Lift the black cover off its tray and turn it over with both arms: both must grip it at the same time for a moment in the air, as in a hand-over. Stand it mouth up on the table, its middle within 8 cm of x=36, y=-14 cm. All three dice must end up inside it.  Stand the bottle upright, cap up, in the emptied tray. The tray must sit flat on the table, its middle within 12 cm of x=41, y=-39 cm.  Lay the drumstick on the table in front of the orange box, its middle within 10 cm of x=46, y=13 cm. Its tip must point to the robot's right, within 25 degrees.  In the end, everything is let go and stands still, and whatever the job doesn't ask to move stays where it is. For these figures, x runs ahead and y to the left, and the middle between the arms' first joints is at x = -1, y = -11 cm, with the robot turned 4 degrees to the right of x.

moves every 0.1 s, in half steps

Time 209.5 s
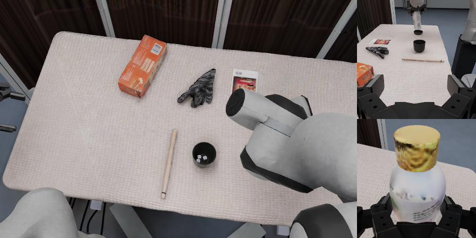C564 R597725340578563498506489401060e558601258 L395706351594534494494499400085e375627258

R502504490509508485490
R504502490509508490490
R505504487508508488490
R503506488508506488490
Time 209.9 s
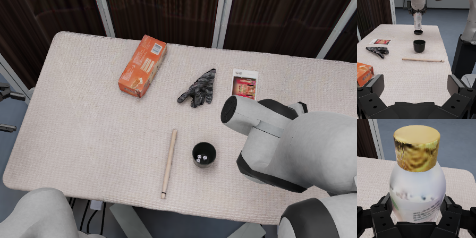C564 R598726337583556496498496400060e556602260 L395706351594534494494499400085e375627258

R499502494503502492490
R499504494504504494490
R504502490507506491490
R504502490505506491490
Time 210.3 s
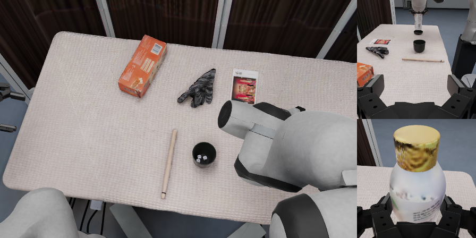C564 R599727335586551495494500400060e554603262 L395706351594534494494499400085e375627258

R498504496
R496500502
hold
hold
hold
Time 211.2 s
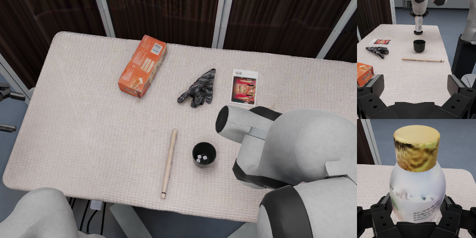C564 R598731335586551495494500400060e550604265 L395706351594534494494499400085e375627258

R499512503
R499512503
R500516500
R501518502
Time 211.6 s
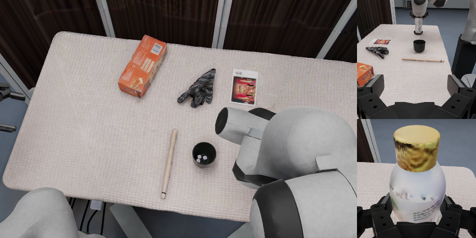C564 R598733335586551495494500400060e549605267 L395706351594534494494499400085e375627258

R501516502
R501510502
R500504500
hold
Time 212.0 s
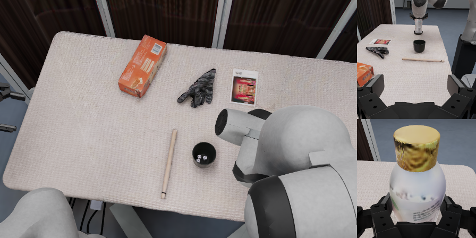C564 R598735335586551495494500400060e548606269 L395706351594534494494499400085e375627258

hold
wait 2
R500500500498500501525
R500500500498500501525
R500500500498500501525
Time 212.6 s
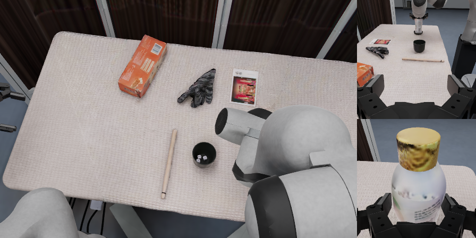C564 R599734335586550495494500400072e548606268 L395706351594534494494499400085e375627258

R497502499500500500518
R478494499500500500509
R460480502
R441466503
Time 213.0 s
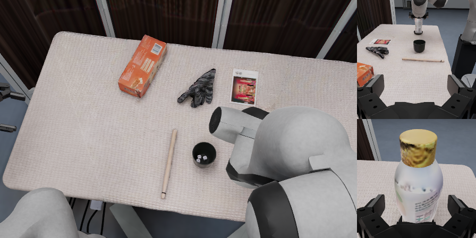C564 R593732336586550495494500400085e548605267 L395706351594534494494499400085e375627258

R438462502
R440470502497496503460
R438478502493492505460
R436494499489484511464
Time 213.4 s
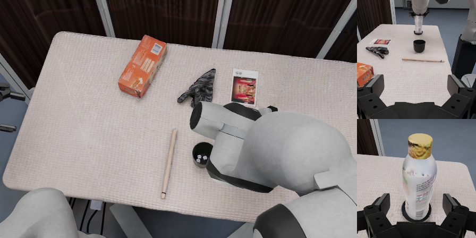C564 R580726337585553498499497400067e549603261 L395706351594534494494499400085e375627258

R436506499487478514473
R434514498486474519482
R436514497484474520492
R432514498485472521500
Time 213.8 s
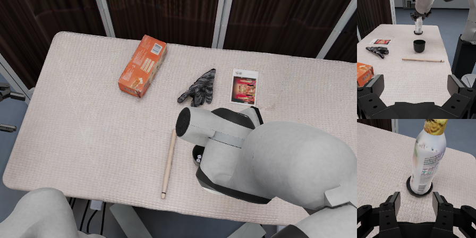C564 R566728337577564507519488403045e551602257 L395706351594534494494499400085e375627258

R432514498484472520500
R434516498484472520500
R432516498484474520500
R432516498484472520500
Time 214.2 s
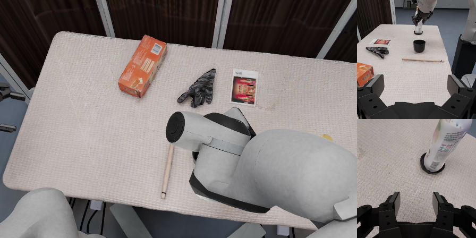C564 R552731337565575514541481411045e553601254 L395706351594534494494499400085e375627258

R432514498484472520500
R431514497484472520500
R432514498484472520500
R431514497484472520500
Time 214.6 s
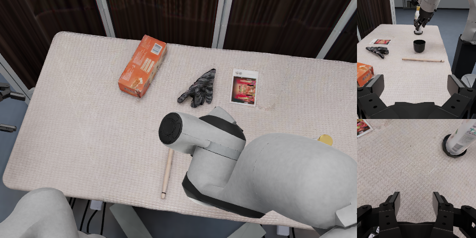C564 R537734337550585518561479424045e553600253 L395706351594534494494499400085e375627258

R431516497483472520500
R431516497483472520500
R430516499484472520500
R429516502484472520500
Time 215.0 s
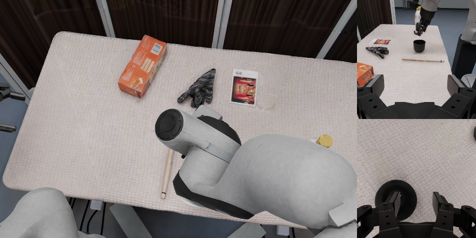C564 R523737336534593516578482441045e551601253 L395706351594534494494499400085e375627258

R428516500484474520500
R431516501483474520500
R430516499484472520500
R430514499484472520500
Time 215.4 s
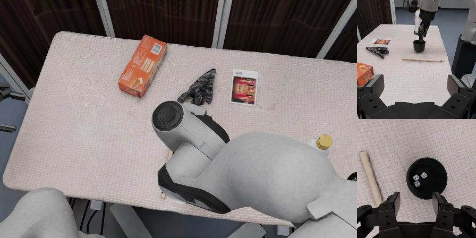C564 R509740336518598511591488460045e547602256 L395706351594534494494499400085e375627258

R437512501486476517500
R457510501489484511500
R467508503493486509500
R470508500493486509500
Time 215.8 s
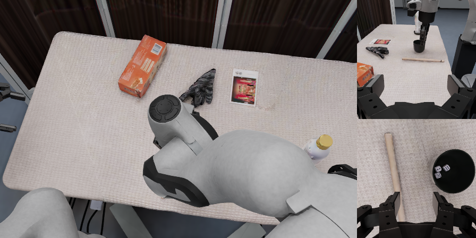C564 R499741336509599505596493473045e543603258 L395706351594534494494499400085e375627258

R470508500493488509500
R476506504494490507500
R481506502496492506500
R486504502496494506500
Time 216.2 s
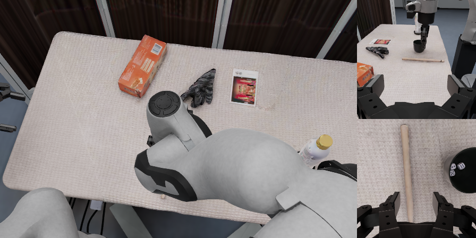C564 R495742335503600502598497479045e541604259 L395706351594534494494499400085e375627258

R487504501495494504500
R484504503497494503500
R484504503497494503500
R488504503
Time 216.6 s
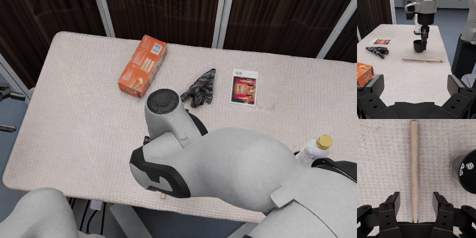C564 R492743335501600500599499483045e540604260 L395706351594534494494499400085e375627258

R497504503
hold
hold
hold
R500524500
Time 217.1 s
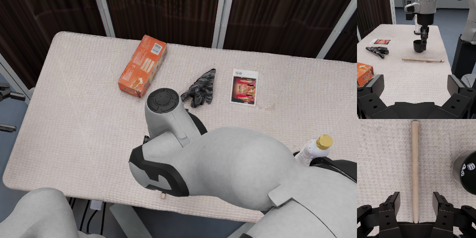C564 R492743336501600499599499484045e538605261 L395706351594534494494499400085e375627258

R498544501499498503500
R496564502501498502490
R497566503501498502490
R496554502500498500493
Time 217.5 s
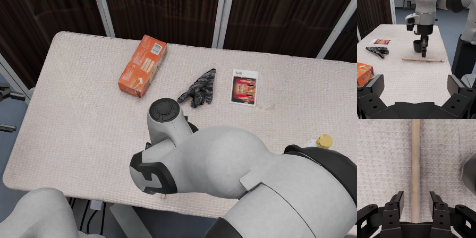C564 R491755335500600499599500485035e532609267 L395706351594534494494499400085e375627258

R497546503
R500532504
R499524503
R498514501
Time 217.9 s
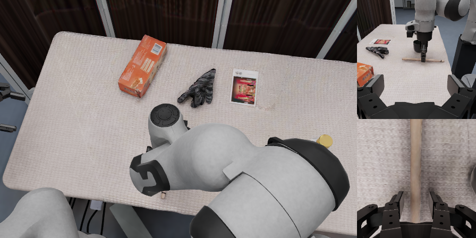C564 R491762336500600499599500485035e529613271 L395706351594534494494499400085e375627258

R498510501
R498506501
R501506502
R499502503503500501465
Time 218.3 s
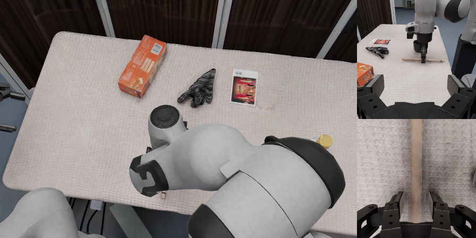C564 R491763336500600499599500485033e528613272 L395706351594534494494499400085e375627258

R499500503501500502465
R500500500500500500469
R502500499500500500478
R502500499500500500486
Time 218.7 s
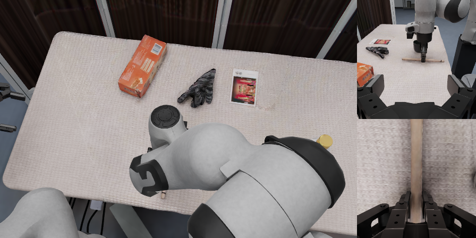C564 R491763336500600499599500485014e528613271 L395706351594534494494499400085e375627258

R502500499500500500486
R502500499500500500486
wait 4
R500484500
R500470500
R498450501
R497444499
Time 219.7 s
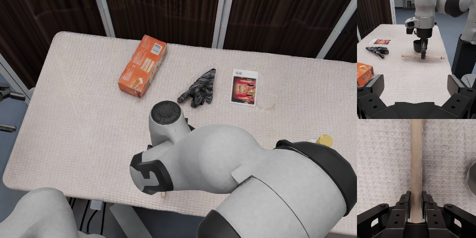C564 R491756336499600499599501485014e531610269 L395706351594534494494499400085e375627258

R499454498
R502466499
R500484500
R498494501
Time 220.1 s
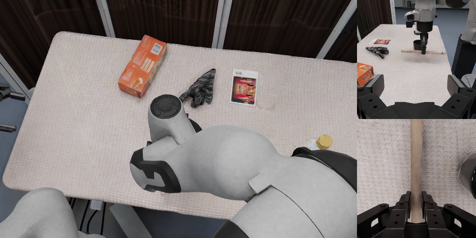C564 R491751336499600499599500485014e535607265 L395706351594534494494499400085e375627258

hold
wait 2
R493492505502492499490
R489484511500484500490
R484476518500472500490
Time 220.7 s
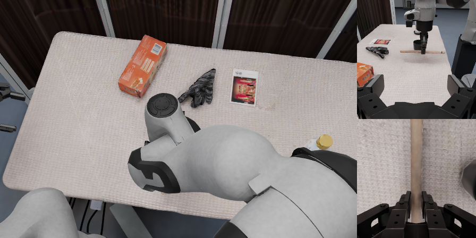C564 R490749337500600500600500494014e535607265 L395706351594534494494499400085e375627258

R480474524498466501490
R473482529500464500490
R470490532500462500490
R467498536500462500490
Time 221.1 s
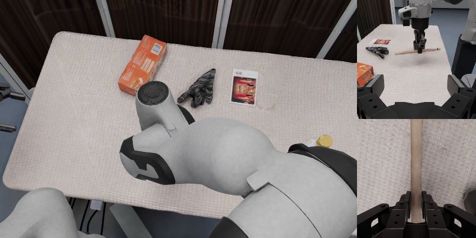C564 R484745343500600500598500521014e534609267 L395706351594534494494499400085e375627258

R467500536498462501490
R468500537498462501490
R468500537498462501490
R465500536500462500490
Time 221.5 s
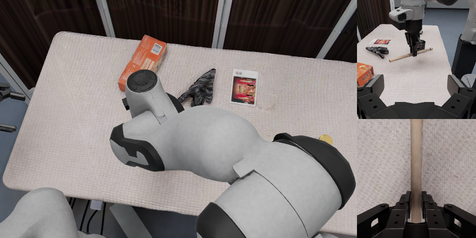C564 R478745351500600500588500548014e530613272 L395706351594534494494499400085e375627258

R465500536500462500490
R465500536498462501490
R468500537498462501490
R466498538498462501490
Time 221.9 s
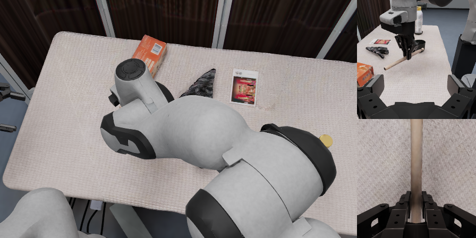C564 R471745358500600500570500571014e527617278 L395706351594534494494499400085e375627258

R465500536500464500490
R465506535500464500490
R469510535500462500490
R470520532498462501490
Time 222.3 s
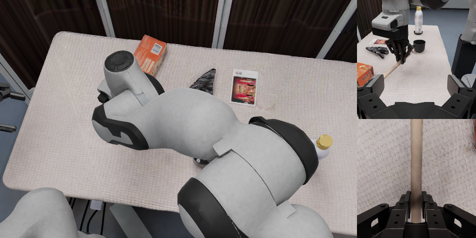C564 R465747365501600500548500588014e524623283 L395706351594534494494499400085e375627258

R469524535498462501490
R470534532498462501490
R473536529498466501490
R484524518499480503490
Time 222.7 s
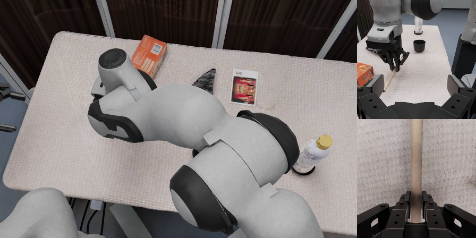C564 R460754371501600499525500597014e522631290 L395706351594534494494499400085e375627258

R488520514499488503490
R491518508500488500490
R489524509500488500490
R490518507500492500490
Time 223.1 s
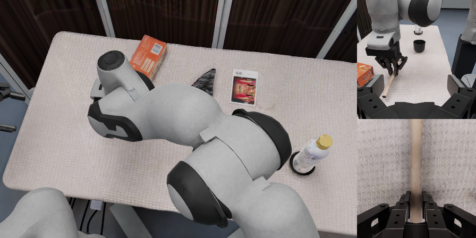C564 R458759372501600499517500599014e520635292 L395706351594534494494499400085e375627258

R493510505
R497508503
R498514501
R497516503501498502490
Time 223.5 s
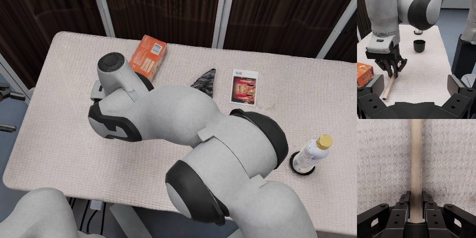C564 R458761373501600499516500599014e520636293 L395706351594534494494499400085e375627258

R497514503
R496512502
R498506501
hold
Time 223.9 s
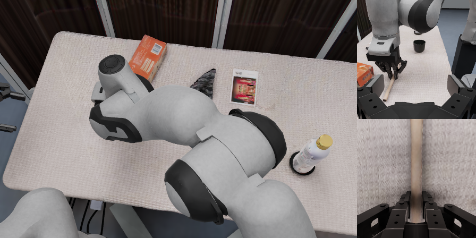C564 R458763373501600500516500599014e519637294 L395706351594534494494499400085e375627258

hold
hold
R498500501498498501536
R498500501498498501536
R498500501498500501534
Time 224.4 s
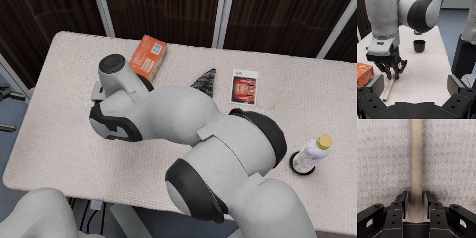C564 R458763373501600499515501599029e520638294 L395706351594534494494499400085e375627258

R498500501500500500526
R500480500500500500517
R500460500500500500508
R502436499
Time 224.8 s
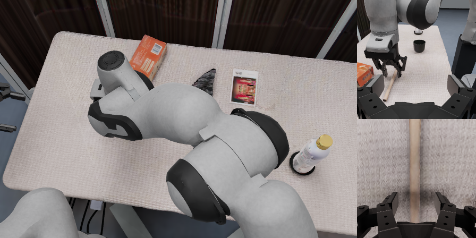C564 R457758374501600500515500599050e521635293 L395706351594534494494499400085e375627258

R502426495
R502424495500500500535
R503422497498500501535
R503422497498500501531
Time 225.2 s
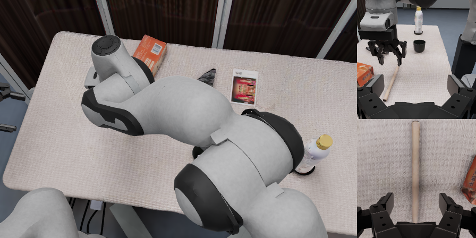C564 R457742373500600500515500599067e524628289 L395706351594534494494499400085e375627258

R503422497498500501523
R501438497500500500514
R500456496500500500506
R501482497
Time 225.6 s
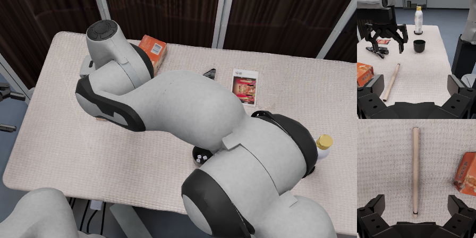C564 R457731373500600500515500599085e526624286 L395706351594534494494499400085e375627258

R501496497
hold
hold
hold
